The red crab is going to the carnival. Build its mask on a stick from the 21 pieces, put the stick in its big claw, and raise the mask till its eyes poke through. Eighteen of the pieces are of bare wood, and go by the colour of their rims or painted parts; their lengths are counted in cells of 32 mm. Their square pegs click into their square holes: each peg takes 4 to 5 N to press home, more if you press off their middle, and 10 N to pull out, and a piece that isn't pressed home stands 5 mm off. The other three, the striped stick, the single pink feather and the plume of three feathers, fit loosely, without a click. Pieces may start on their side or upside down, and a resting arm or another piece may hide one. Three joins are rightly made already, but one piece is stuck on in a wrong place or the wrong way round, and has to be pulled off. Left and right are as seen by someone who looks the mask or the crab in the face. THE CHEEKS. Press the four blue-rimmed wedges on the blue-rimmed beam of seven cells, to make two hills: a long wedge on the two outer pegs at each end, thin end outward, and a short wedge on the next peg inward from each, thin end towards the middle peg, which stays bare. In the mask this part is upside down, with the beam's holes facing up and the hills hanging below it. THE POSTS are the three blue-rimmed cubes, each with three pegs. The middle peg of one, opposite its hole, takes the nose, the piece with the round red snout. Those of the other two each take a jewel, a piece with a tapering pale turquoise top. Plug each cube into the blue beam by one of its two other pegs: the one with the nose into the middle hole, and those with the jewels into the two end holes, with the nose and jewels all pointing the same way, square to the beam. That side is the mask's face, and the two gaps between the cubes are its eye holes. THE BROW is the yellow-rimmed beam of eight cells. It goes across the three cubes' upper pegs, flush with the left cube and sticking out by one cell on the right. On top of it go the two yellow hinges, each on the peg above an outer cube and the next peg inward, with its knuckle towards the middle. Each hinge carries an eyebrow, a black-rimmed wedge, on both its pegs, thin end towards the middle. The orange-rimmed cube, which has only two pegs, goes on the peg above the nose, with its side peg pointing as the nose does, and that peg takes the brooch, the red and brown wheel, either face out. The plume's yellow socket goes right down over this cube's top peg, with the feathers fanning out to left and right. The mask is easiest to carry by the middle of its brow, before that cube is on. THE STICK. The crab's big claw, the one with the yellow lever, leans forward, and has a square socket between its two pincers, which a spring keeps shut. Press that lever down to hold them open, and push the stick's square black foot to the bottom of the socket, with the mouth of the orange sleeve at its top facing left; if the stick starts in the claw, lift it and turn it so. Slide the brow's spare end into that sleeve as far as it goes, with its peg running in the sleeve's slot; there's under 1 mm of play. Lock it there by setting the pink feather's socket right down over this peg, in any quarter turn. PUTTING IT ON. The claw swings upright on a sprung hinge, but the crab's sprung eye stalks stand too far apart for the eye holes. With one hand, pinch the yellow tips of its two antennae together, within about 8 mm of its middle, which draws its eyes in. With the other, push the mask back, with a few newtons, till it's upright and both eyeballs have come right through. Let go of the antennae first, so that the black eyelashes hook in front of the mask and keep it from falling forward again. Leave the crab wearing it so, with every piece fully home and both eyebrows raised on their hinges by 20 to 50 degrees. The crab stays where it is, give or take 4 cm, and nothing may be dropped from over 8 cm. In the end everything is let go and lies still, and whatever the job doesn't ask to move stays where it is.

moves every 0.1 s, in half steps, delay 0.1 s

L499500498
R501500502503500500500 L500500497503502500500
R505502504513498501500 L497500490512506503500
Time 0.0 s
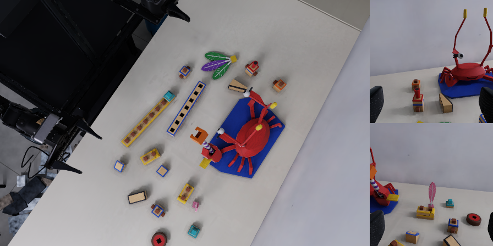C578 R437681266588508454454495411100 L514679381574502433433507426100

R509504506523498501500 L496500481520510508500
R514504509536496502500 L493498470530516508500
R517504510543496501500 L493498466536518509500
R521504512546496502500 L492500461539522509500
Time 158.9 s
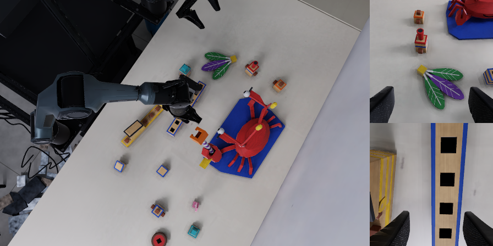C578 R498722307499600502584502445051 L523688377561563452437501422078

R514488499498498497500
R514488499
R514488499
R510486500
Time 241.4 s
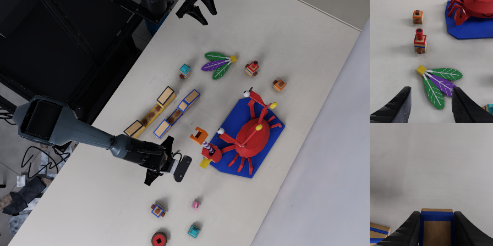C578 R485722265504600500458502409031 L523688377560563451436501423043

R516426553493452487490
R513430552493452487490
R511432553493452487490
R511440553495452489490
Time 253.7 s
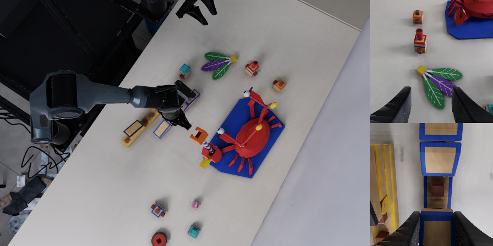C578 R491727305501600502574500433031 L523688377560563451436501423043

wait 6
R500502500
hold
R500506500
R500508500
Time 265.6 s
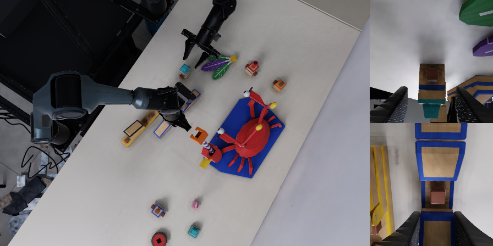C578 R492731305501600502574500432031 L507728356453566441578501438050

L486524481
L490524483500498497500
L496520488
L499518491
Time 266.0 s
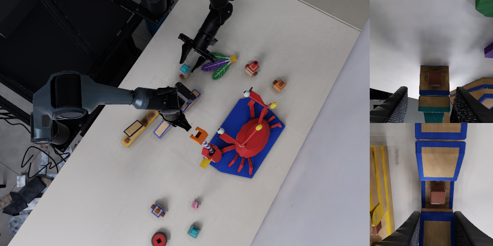C578 R492731305501600502574500432031 L504730353452565440578500438050

L499518491
L496518491
L496518491
L497516492
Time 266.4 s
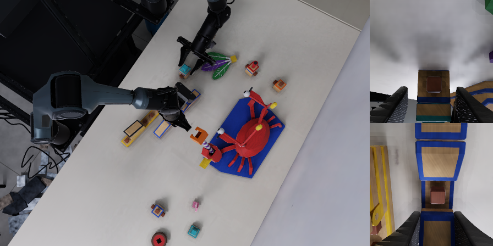C578 R492731305501600502574500432031 L503732351452565440578500438050

L499514496
L500512497
L503510500
L503508500502500499460
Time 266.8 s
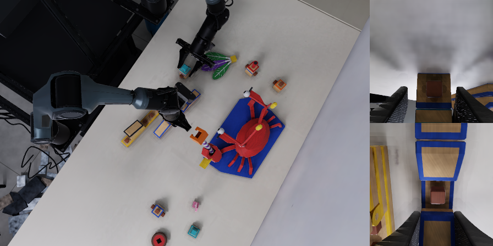C578 R492731305501600502574500432031 L502733350453565440578500438050

L504508502502500499460
L504508502502500499464
L504506502502500499469
L504506502502500499470
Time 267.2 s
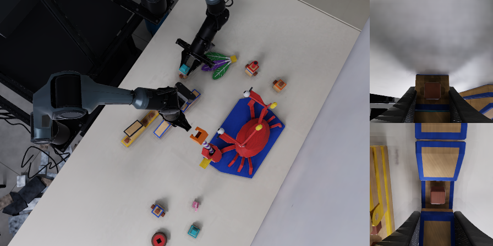C578 R492731305501600502574500432031 L502733350453565440578500438031

L504506502502500499470
L504506502
L504506502
L504506502
L504506502
L504506502
L504506502
L504506502
L504506502
L504506502
L503504500
L503504500
L503504500
L503504500
L503504500
L503502500
L503492500
L503482500
L500464503501500494490
L500444503500500493490
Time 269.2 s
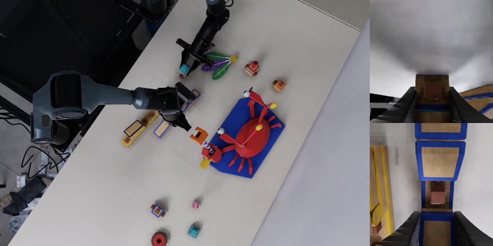C578 R492731305501600502574500432031 L503733351453566441578500438031

L488430511495502486490
L476426518493504480490
L468436531495508472490
L465448537495508466490
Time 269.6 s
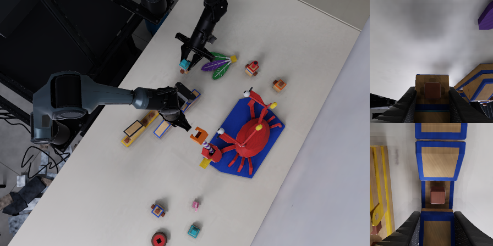C578 R492731305501600502574500432031 L502723353462571441576488437031

L472466543498510462490
L477476544500510458490
L489490543503512456490
L498498541506512457490
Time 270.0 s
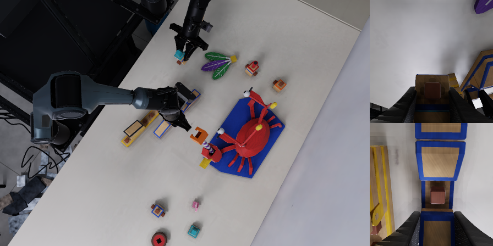C578 R492731305501600502574500432031 L500720360476579443570474434031

L506504540507514458490
L512508538508514457490
L520508538510514456490
L526508536511514457490
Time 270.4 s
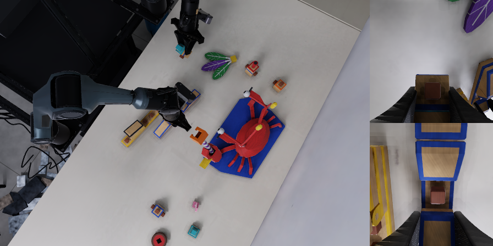C578 R492731305501600502574500432031 L503722366493586449558462428031

L532504534511516457490
L535504532511516457490
L537500528513518456490
L540498525513518456490
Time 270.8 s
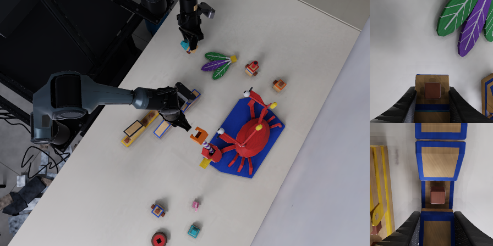C578 R492731305501600502574500432031 L510724372511589455543455421031

L542492521513518456490
L544488520513518456490
L545484515511518457490
L545480512511518457490
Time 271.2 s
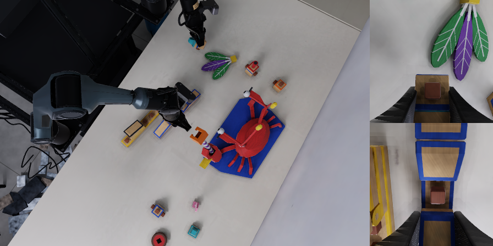C578 R492731305501600502574500432031 L518723376529588461524454415031

L545476507511520457490
L542472504510520456490
L540468498510522456490
L541464495508522457490
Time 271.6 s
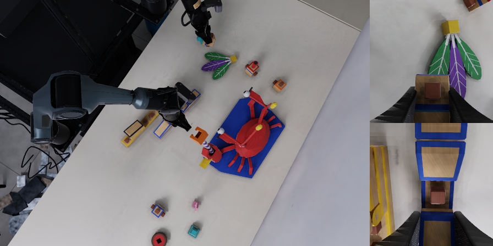C578 R492731305501600502574500432031 L527720377547580464501458409031

L538458488510520459490
L523468491506514474490
L510478493502508486490
L501486494498504494490
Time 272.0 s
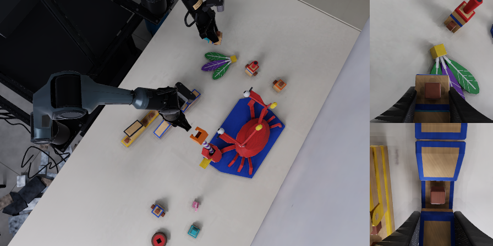C578 R492731305501600502574500432031 L532717376557574464487465407031

L498488494
L498488494
L496490495
L496490495
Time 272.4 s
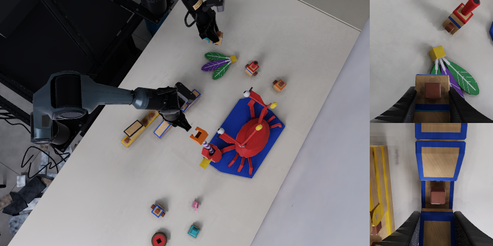C578 R492731305501600502574500432031 L532716376557573464486465407031

L496490495
L496490495
L496490495
L496490495
L498492497
L496496498
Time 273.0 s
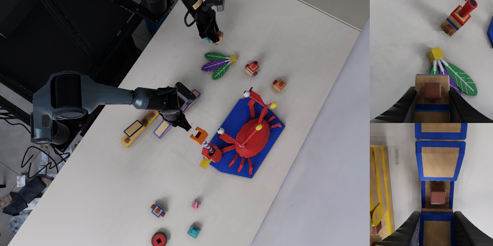C578 R492731305501600502574500432031 L533715376558572463486464408031

L496500498
L496500498
L496500498
L496500498
L496500498
L496500498
hold
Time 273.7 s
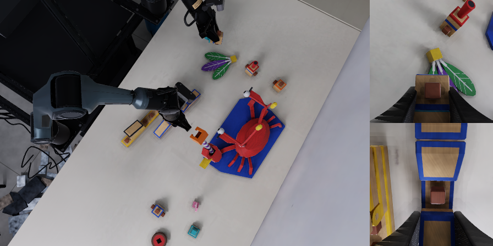C578 R492731305501600502574500432031 L532715376558572463485464408031

hold
hold
hold
hold
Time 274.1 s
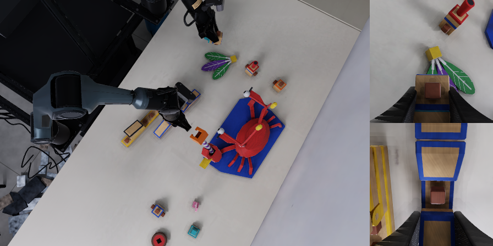C578 R492731305501600502574500432031 L532715376558573462485464408031

L503500500
L507498500500500497490
L523496498507502490490
L541492495513506483490
L561488486517510473490
L571486479520514466490
L574482466519518462490
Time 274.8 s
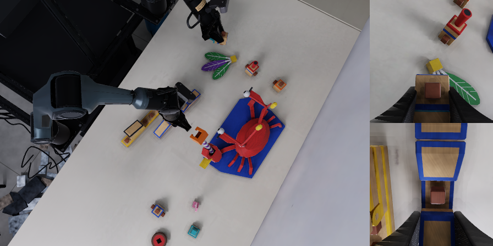C578 R492731305501600502574500432031 L538714374562570465479472406031

L573480457516522461490
L565480443515526462490
L559480435510528463490
L548484423507532465490
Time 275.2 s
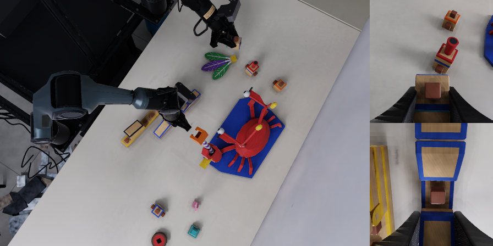C578 R492731305501600502574500432031 L550711366571559462461489409031

L541486416503536466490
L526496410499538471490
L516502405497540475490
L505502432497528482490
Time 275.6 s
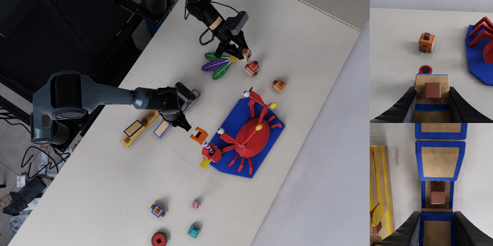C578 R492731305501600502574500432031 L555711355571550450444497417031

L496516436497528490490
L489530434497530492490
L488530442496528495490
L481538447498526497490
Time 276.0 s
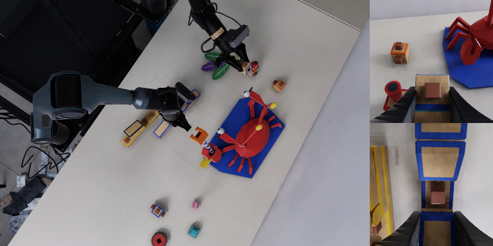C578 R492731305501600502574500432031 L555715345565546439431501427031

L479544454497524500490
L482544461498520501490
L485540472497514502490
L489534478496510501490
